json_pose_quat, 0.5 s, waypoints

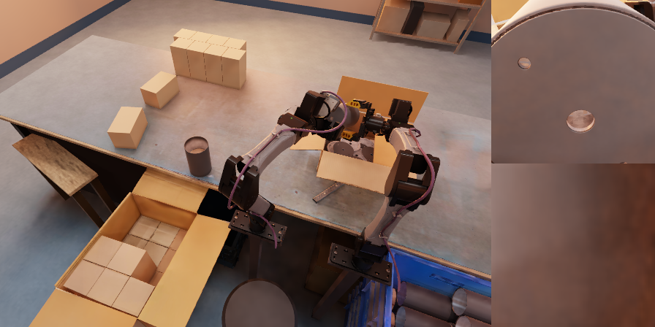R 402 -5 278, 22 95 -20, -50 -6 -87, 93. L 326 56 303, 79 -39 -47, -43 -90 2, 92. Camera -488 50 975, 60 23 -77, 36 -93 0
{"right": {"position": [0.402, -0.005, 0.278], "rotation": [0.628, -0.725, 0.272, 0.081], "gripper": 0.093}, "left": {"position": [0.326, 0.056, 0.303], "rotation": [0.123, 0.837, -0.183, 0.500], "gripper": 0.092}}

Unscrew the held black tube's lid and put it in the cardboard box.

{"right": {"position": [0.407, -0.007, 0.275], "rotation": [0.625, -0.725, 0.280, 0.069], "gripper": 0.060}, "left": {"position": [0.331, 0.052, 0.311], "rotation": [0.118, 0.830, -0.175, 0.517], "gripper": 0.093}}
